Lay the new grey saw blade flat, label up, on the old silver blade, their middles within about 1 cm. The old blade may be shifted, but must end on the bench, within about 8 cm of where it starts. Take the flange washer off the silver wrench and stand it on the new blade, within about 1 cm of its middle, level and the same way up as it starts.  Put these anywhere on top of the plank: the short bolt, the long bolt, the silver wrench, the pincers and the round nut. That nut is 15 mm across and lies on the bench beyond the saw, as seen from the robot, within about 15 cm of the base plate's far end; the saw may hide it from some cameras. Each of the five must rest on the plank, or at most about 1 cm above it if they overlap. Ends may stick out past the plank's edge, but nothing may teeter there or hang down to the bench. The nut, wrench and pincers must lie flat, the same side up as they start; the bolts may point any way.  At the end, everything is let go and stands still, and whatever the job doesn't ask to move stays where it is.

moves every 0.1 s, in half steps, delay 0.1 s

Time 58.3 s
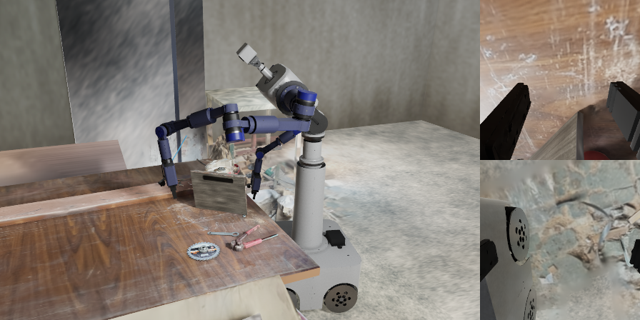C520 R520800902486599497493502600082e601677914 L427696669514599492479511597046e493596643

L598508329498516504500e623494380
L610514355502516504500e634502391
L615518383504514504500e638510406
L612522413506516505500e637518424
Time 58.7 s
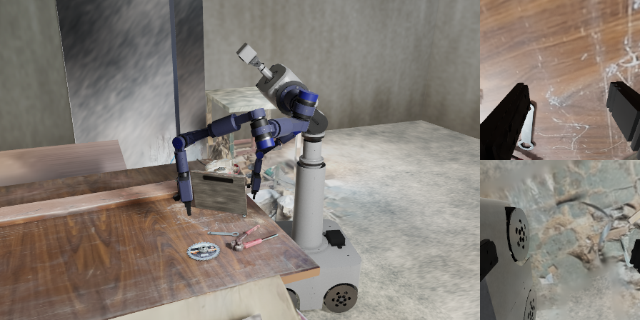C520 R519800902486599497493502600082e601677914 L450699638510599490492511599046e518596620

L607522441510516505500e633526439
L598522464509514507500e626530453
L584522483509514509500e614532468
L567518497509512507500e597532480
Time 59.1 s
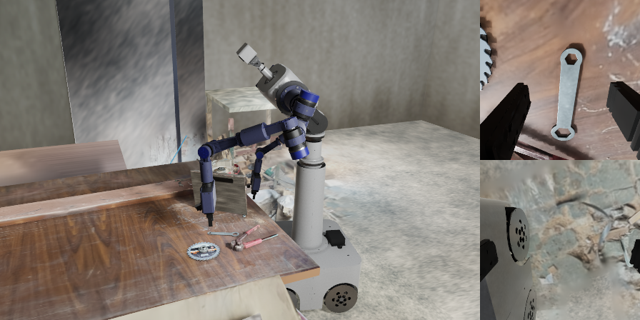C520 R519800902486599497493502600082e601677914 L470704630505600495504505600046e544601609

L552514505509508507500e576528488
L537510508507506507500e557520492
L519506506504504504500e532512497
L506500503e510506499
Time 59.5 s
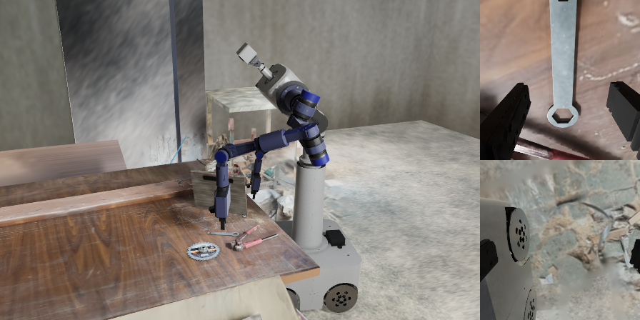C520 R519800901486599497492502600082e600677914 L479706630501600500508500600046e557606607

L502500500
hold
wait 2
L498512498
L496522498
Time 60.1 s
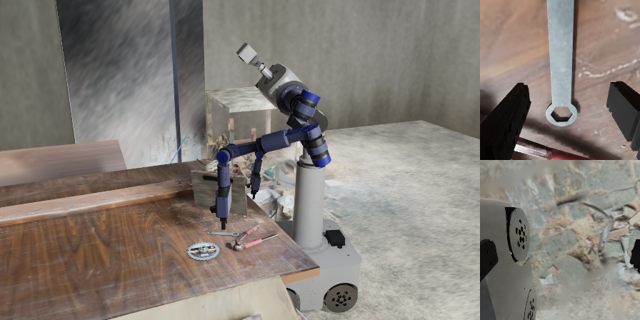C520 R519800901486599497492502600082e600677914 L479707630500600500508500600046e558606607

L494526497
L496526498
L498526498
L500526500
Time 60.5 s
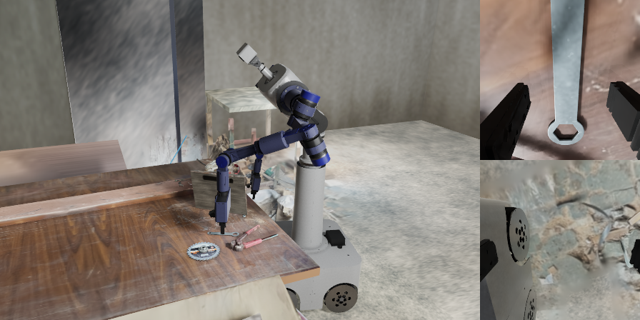C520 R519800901486599497492502600082e600677914 L478712630500600500508500600046e556606607

L500520500
L500512500
L500506500500500498463
L500502500500500498463
